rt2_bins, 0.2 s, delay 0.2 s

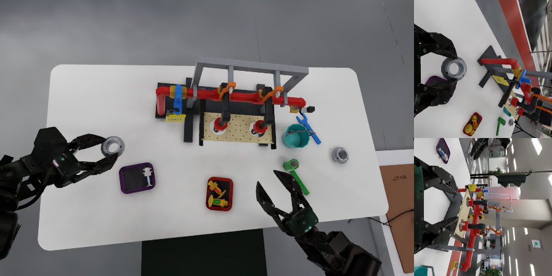R 359 -85 193, 87 50 -3, 50 -87 2, 53. L 468 332 139, 42 -62 -66, -78 -62 8, 47. Camera 306 191 850, 24 -17 -95, -7 -98 16

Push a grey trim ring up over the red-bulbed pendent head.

0 124 148 128 128 126 131 77 120 92 142 126 129 109 184
